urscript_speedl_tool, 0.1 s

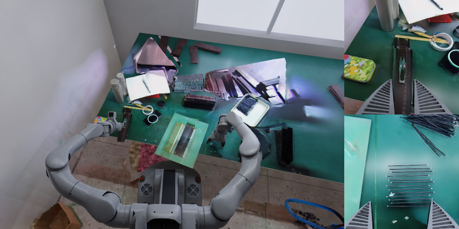R 310 1380 660, 0 100 4, 97 1 -23, 106. L -390 1283 774, 2 82 58, 100 0 -3, 40. Camera 1420, 0 83 56, 100 0 0

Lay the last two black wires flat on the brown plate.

speedl(in_tool([-0.004, 0.005, 0.109, 0.01, -0.04, -0.05]), a=5) # right
rq_move(29) # right
speedl(in_tool([0.000, 0.000, 0.000, 0.00, 0.00, 0.00]), a=5) # left
rq_move(166) # left
